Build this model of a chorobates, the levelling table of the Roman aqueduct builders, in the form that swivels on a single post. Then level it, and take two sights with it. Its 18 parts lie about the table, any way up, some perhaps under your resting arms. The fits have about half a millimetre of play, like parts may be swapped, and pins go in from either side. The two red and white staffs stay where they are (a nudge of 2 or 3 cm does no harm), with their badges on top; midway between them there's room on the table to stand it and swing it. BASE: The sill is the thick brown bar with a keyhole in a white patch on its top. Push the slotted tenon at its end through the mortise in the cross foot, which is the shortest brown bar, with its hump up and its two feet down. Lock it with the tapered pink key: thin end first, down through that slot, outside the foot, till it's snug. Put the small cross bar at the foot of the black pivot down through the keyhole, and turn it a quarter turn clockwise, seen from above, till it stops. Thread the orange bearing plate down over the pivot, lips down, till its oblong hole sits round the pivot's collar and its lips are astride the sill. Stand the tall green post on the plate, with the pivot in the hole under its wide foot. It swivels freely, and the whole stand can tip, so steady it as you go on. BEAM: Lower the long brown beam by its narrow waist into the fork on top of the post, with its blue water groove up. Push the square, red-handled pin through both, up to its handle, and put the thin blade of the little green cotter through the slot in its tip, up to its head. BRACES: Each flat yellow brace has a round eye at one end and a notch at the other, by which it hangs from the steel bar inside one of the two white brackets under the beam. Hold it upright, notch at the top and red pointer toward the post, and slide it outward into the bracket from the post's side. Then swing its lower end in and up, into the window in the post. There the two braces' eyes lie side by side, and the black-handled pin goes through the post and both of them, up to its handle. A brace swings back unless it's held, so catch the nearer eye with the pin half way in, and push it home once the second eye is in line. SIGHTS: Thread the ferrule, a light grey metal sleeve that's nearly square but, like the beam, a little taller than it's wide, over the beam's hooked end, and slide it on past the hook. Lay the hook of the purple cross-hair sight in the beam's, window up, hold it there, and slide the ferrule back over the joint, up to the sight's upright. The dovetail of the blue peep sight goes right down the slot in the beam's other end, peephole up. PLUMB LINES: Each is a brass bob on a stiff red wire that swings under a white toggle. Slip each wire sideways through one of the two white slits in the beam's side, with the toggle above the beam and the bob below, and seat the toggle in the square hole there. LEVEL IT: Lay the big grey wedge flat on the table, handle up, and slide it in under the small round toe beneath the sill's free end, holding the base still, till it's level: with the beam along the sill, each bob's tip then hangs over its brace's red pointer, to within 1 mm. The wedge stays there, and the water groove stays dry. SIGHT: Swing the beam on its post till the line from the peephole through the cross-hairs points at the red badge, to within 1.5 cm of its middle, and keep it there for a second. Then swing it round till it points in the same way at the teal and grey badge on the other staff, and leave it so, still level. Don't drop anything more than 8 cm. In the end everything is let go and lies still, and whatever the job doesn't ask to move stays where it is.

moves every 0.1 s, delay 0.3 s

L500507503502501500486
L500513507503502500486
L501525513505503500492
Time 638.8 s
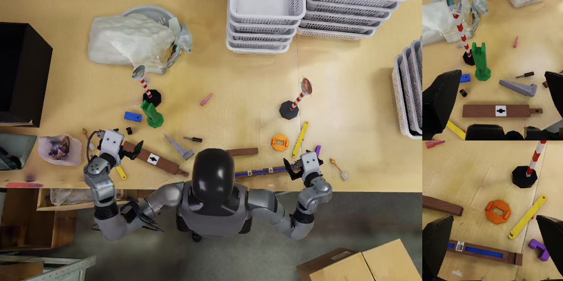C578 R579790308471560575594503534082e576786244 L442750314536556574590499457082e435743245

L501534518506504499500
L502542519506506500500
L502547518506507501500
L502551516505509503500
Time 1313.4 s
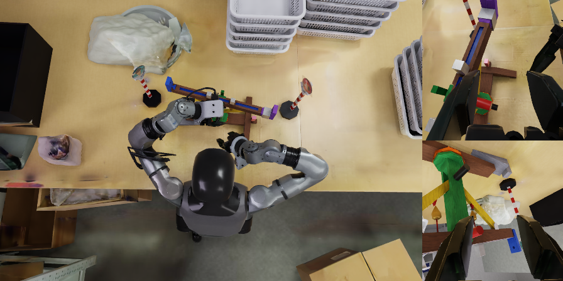C578 R512777320452575545416477450042e580741290 L518758333578562505497511401045e451748312

R505497507501504501500 L520505524505506503500
R505497508501504500500 L516503520505504501500
R505498508501505500500 L510499517505502500500
R505498508501505500500 L509497514504502499500
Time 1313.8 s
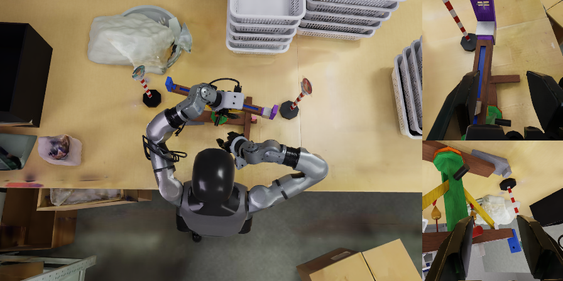C578 R512777320452575545416477450042e580741290 L530762339572568491479510403045e465746317

R505497508501505500500 L507495511504501499500
R506498508501505500500 L506493510504500498500
R506498508501505500500 L504490508504499498500
R506498508501505500500 L503489506504499497500
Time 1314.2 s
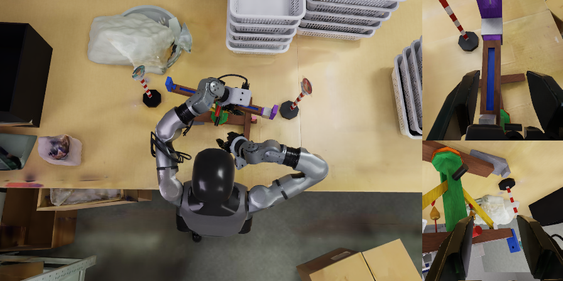C578 R512777320452575545417476450042e580741290 L534767343569571487473509404045e471747318

R505498508501505500500 L502488505505499497500
R505498508500505500500 L502488505505499497500
R504498507500504500500 L501488505504499497500
R504498506500503500500 L501488505504499497500
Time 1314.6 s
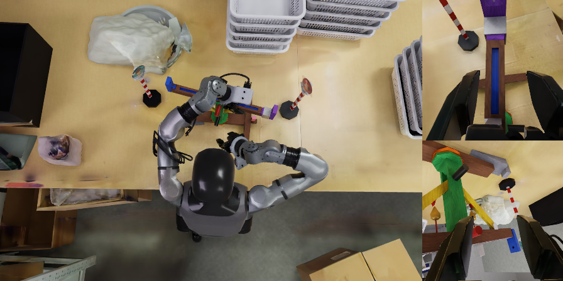C578 R512777320452575545416476451042e580741290 L535768344569572487473508404045e473747318

R504499504 L501488505504499497500
R503499504 L501488505504498497500
R503498505501503500500 L501488505504498497500
R503499505501503500500 L501488505504498497500
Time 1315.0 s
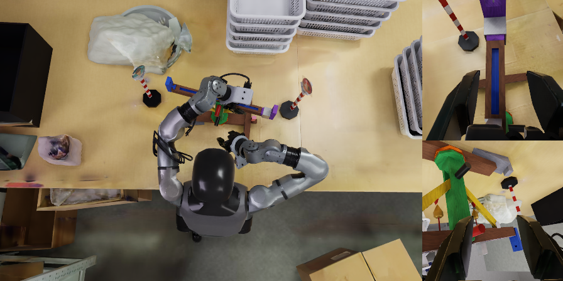C578 R513777321453575546416477452042e580741290 L535768343569572487472509404045e473747318

R503499504 L501488505504499497500
R503499505 L502488505504499497500
R503498505 L502488505504499497500
R503498505500503500500 L502488505504498497500
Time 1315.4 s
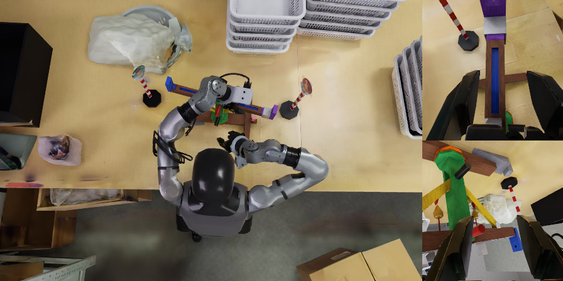C578 R513777321453575546416477452042e580741289 L535768344568572487472509404045e473747318

R503498505500503500500 L502488504504498497500
R503499505501503500500 L502487504504499497500
R503499505 L502487504504499497500
R503498505 L502487504504499497500
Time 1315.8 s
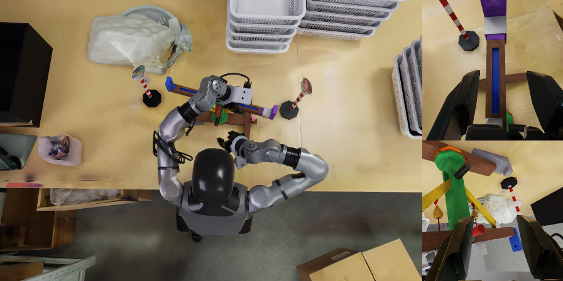C578 R513777321453575546416477452042e580741290 L535768344568572487472509404045e473747318

R503498505 L502487504504499497500
R503498504 L502487504504499497500
R503498505 L502488504504499497500
R503498505 L502487505504499497500
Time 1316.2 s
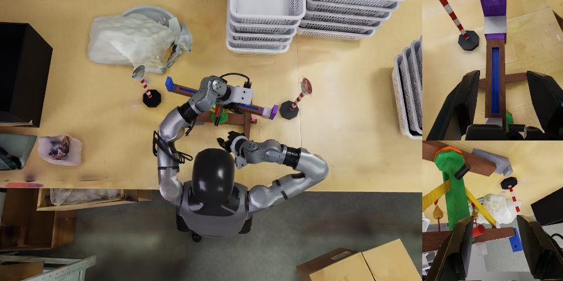C578 R513777321453575546416476452042e580741290 L535768344568572487472509404045e473747318

R503498505 L502487505504499497500
R503498505 L502487505504498497500
R503498505 L502488504504499497500
R503498505 L502488504504499497500
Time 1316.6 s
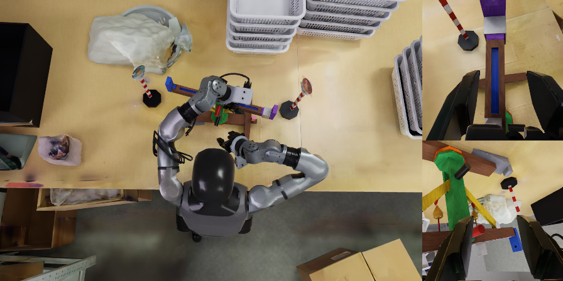C578 R513777321453575546416476452042e580741290 L535768344568572486472508404045e473747318

R503498505 L502487504504499497500
R503498504 L502488504504499497500
R502499503 L502488504504499497500
R501499502 L502488504505499497500
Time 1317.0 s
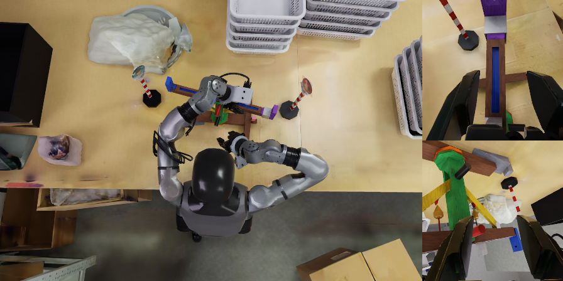C578 R513777321453575546415477452042e580741289 L535768344568572486472508404045e474747318

L502488504505499497500
L502487504504499496500
L502487505504498496500
L502487505504498496500
